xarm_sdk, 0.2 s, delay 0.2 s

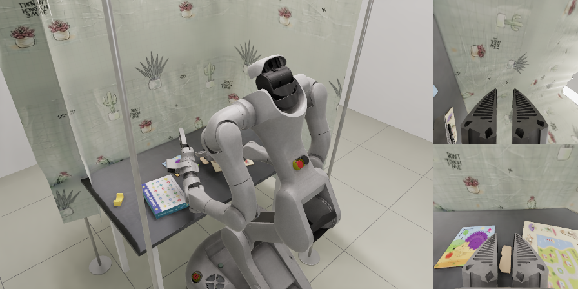R 495 -74 55, 87 -6 -49, -7 -100 0, 46. L 475 58 231, 85 -43 31, -29 13 95, 45. Base. Camera -674 809 1103, 63 -53 -56, -65 -76 0
right.set_servo_cartesian([494.9, -73.6, 55.3, -179.6, -60.8, -4.4])
right.set_gripper_position(326)
left.set_servo_cartesian([474.8, 57.6, 230.8, 71.7, -0.7, 63.2])
left.set_gripper_position(317)
base.move(0.0, 0.0, 0.0)

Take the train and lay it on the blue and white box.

right.set_servo_cartesian([480.6, -78.3, 46.4, -180.7, -58.8, -6.3])
right.set_gripper_position(331)
left.set_servo_cartesian([475.0, 57.8, 230.8, 71.7, -0.8, 63.2])
left.set_gripper_position(326)
base.move(0.0, -0.1, 0.0)
